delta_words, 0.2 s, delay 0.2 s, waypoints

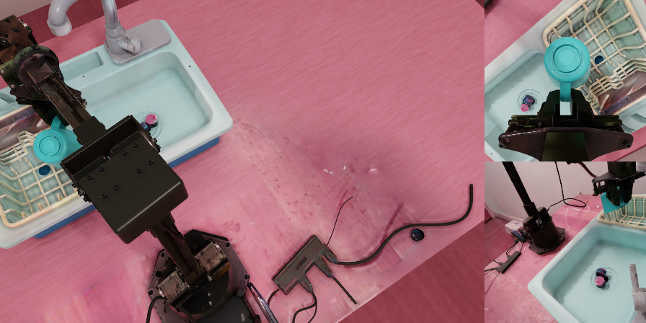R -274 557 330, 0 100 -10, -100 1 8, 12. Camera 723, 0 91 41, 100 0 0

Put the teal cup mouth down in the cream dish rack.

R left 52 down 14 near 17 tipnear 8 ccw 17 close 12
